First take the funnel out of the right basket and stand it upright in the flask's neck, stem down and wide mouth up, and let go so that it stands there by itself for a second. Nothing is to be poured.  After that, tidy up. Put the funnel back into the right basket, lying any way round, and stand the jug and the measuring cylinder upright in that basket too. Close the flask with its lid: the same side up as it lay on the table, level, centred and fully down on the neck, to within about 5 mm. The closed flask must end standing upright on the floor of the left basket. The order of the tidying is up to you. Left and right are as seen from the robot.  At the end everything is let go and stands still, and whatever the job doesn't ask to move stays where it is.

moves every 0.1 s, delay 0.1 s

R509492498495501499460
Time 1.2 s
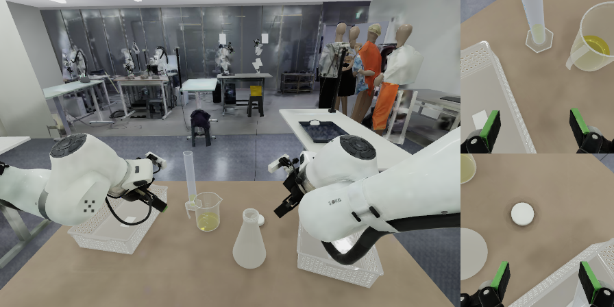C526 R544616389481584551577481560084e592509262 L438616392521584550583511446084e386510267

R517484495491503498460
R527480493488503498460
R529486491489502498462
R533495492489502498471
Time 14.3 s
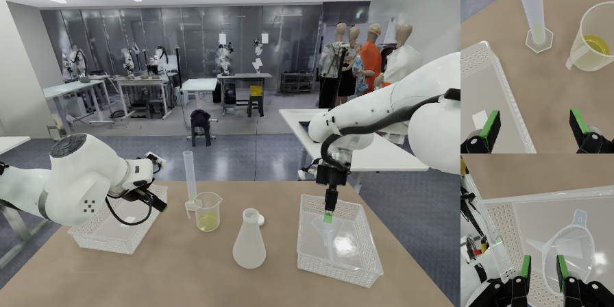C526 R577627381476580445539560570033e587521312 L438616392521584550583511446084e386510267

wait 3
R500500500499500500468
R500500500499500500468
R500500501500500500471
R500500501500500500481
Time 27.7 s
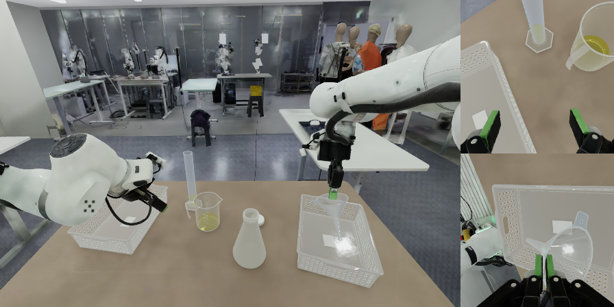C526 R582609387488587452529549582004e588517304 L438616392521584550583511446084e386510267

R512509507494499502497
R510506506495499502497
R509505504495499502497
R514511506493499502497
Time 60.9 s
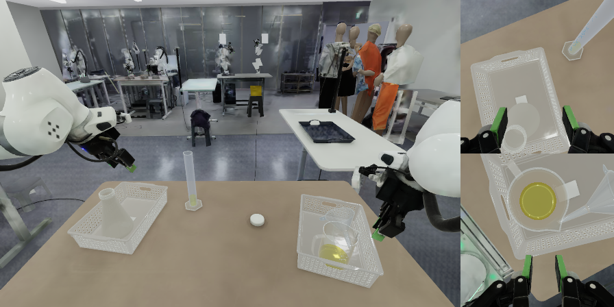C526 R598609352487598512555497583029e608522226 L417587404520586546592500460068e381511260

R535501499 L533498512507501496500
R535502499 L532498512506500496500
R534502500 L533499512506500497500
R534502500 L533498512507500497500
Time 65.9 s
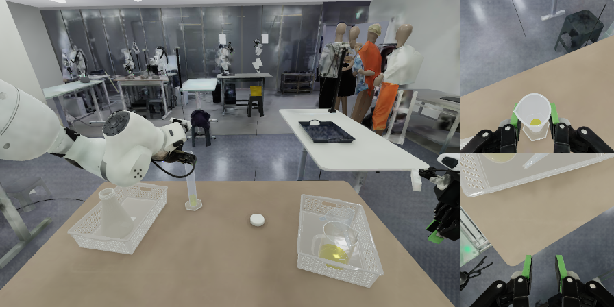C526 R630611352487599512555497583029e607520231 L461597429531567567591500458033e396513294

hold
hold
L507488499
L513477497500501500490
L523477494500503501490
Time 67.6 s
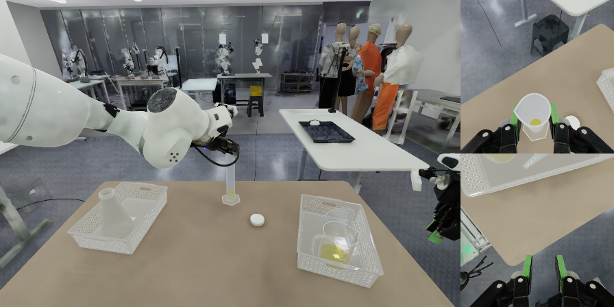C526 R630611352487599512555497583029e607520231 L504582419543567561582500442033e404515296

L532492494500504501490
L533492494500503500490
L532492494500503500490
L532492494500503500490
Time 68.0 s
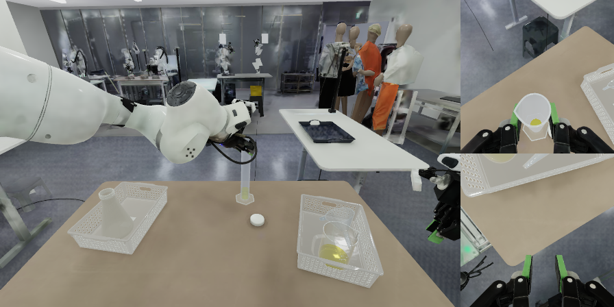C526 R630611352487599512555497583029e607520231 L519578415547567558578500437033e408518299

L532492493500504500490
L532492493500504500490
L531492493500504500490
L531491493500504500490
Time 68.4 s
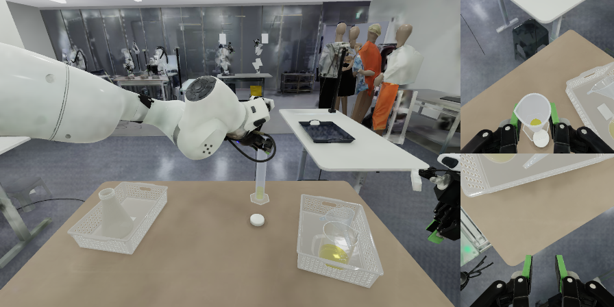C526 R630611352487599512555497583029e607520231 L531575412550567555574500433033e412520302

L532492492500504501490
L532492492500504501490
L532491491500504500490
L530491491500504500490
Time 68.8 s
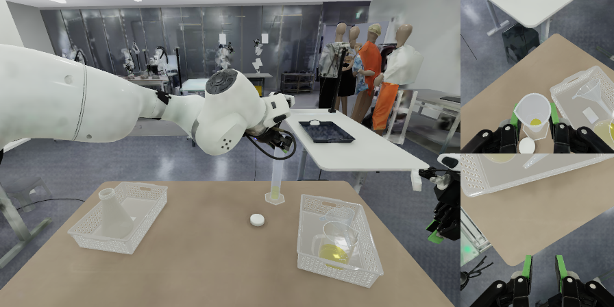C526 R630611352487599512555497583029e607520231 L546572407554567552570500428033e418524305

L530493490500504500490
L531492488500503500490
L531492487500503500490
L529491486500504501490
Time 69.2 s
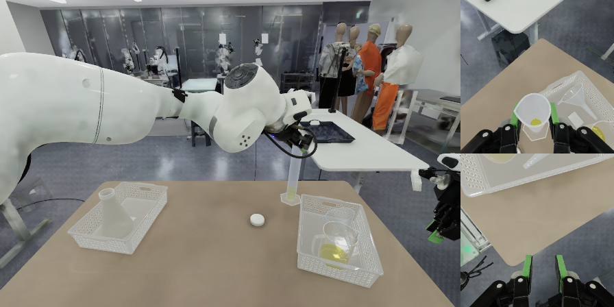C526 R630611352487599512555497583029e607520231 L558569401556567548565500424033e424527307

L528491485500504501490
L526494483500504500490
L526497481500504500490
L524507482500503500490
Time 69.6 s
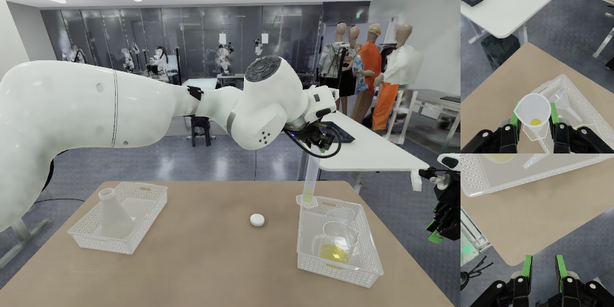C526 R630611352487599512555497583029e607520231 L568567394559567545561499421033e428530307

L522514484501503500490
L517524488
L512528492500501500490
L504517498
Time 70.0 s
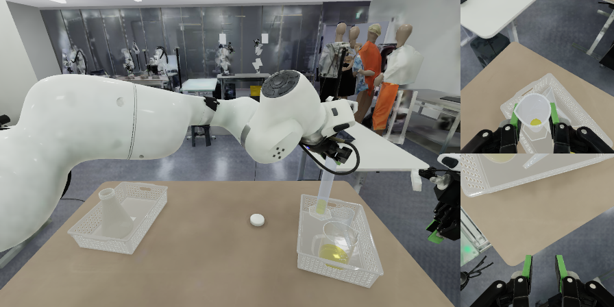C526 R630611352487599512555497583029e607520231 L575576388560568543558500419033e432533307

L502514499
L501515500
L502521498501501499490
L502512500
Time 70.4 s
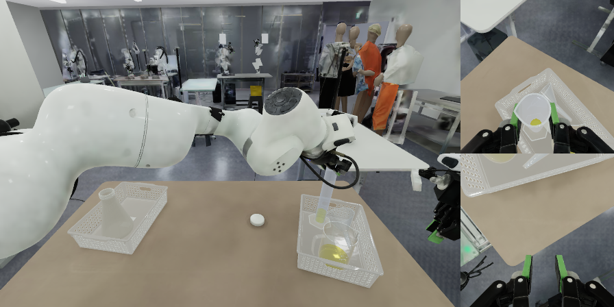C526 R630611352487599512555497583029e607520231 L577584387560567542558500418033e434535308

L499507502
L499507501
L500510500
L500509501
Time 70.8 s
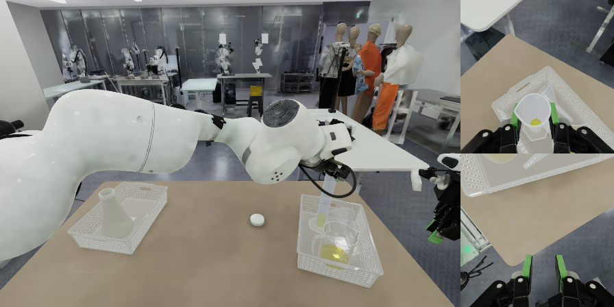C526 R630611352487599512555497583029e607520231 L577588387561567542557500418033e434536308

L500506501
L500505501
L500506500
L500506501
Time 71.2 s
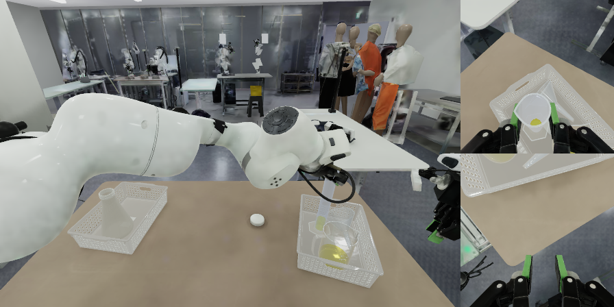C526 R630611352487599512555497583029e607520231 L577590387561567542557500418033e435536308

L500503501
hold
hold
hold
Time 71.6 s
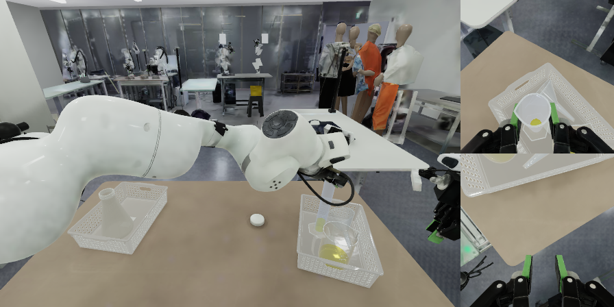C526 R630611352487599512555497583029e607520231 L577591387561567543557500418033e435537309

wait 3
L500504500
L500507500
L501509499
L501508499
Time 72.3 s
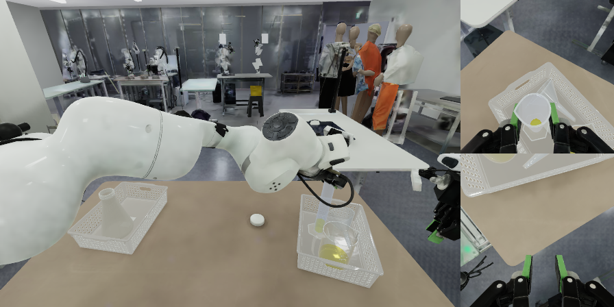C526 R630611352487599512555497583029e607520231 L577593387561567543557500418033e435537309

L500507499
L500507500
L500505500
L500502500
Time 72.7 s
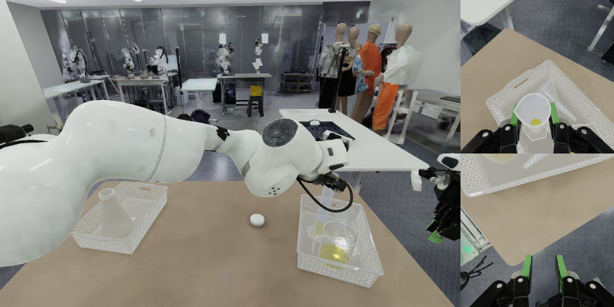C526 R630611352487599512555497583029e607520231 L577596387561567543558500418033e436537309

hold
hold
hold
L499501500500500501530
L499501500500500501530
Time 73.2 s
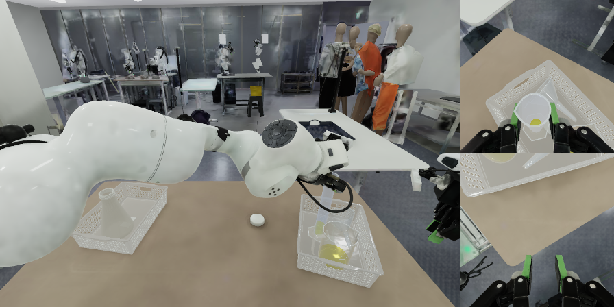C526 R630611352487599512555497583029e607520231 L577596387561567543558500418033e436538309

L500501500500500501530
L501499500500500500522
L500499500500500500513
hold
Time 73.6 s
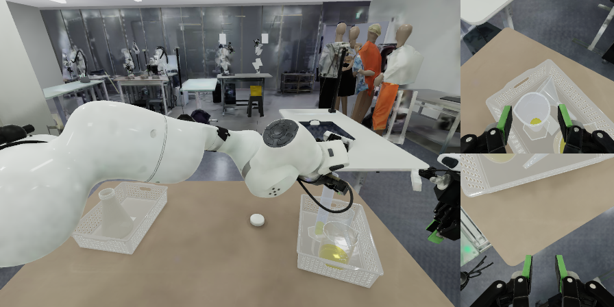C526 R630611352487599512555497583029e607520231 L577596387560567543558500418063e436538309

hold
hold
hold
L492490494500500500512
L484481488500500500512
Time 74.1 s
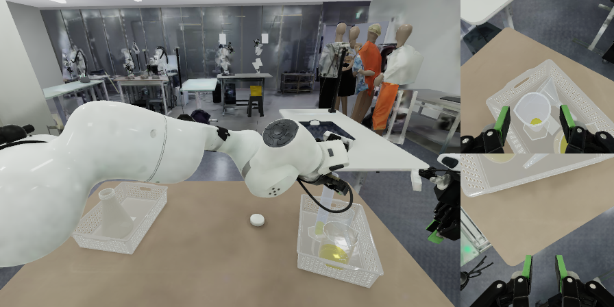C526 R630611352487599512555497583029e607520231 L576595387560567543558500418064e434535307

L474476484499500500510
L470480485498500501500
L472500496496499504500
L474515505494498507500
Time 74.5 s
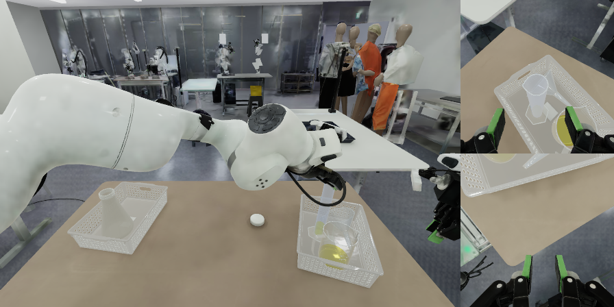C526 R630611352487599512555497583029e607520231 L565587382558570542559500419074e427528304

L478524510493499508500
L479522511494499507500
L479521511494498507500
L480522510494498507500
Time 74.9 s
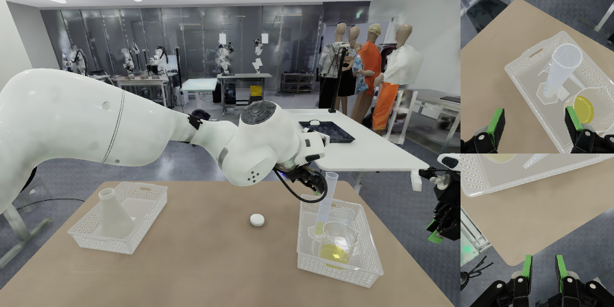C526 R630611352487599512555497583029e607520231 L555597387548579537561500421074e424527305

L481522510493499507500
L480521512493499507500
L480521512493498507500
L480521511494498507500
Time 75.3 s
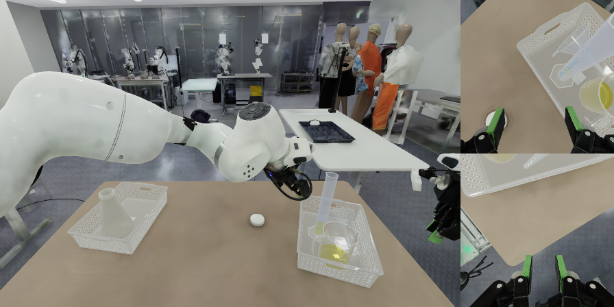C526 R630611352487599512555497583029e607520231 L546607391538587530564499423074e424528309

L481522510494499507500
L480522511494498507500
L480522512493498507500
L481522512493498507500
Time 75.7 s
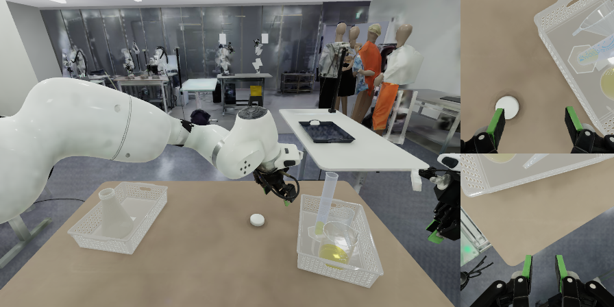C526 R630611352487599512555497583029e607520231 L536618396526594522566499425074e425532313

L481522512493498507500
L481522511494498507500
L490513506497499504500
L493511506497500503500
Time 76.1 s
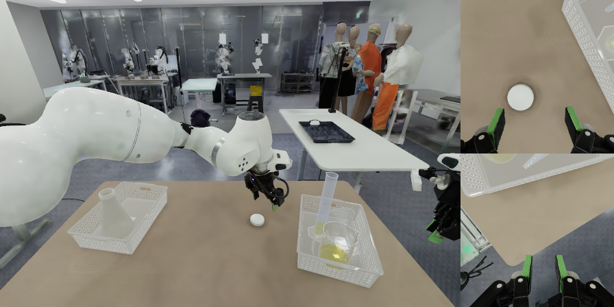C526 R630611352487599512555497583029e607520231 L529625400518597516568500427074e426535317

L491513505496499504500
L489516507495499505500
L495509506498499502500
L498506502498499502500
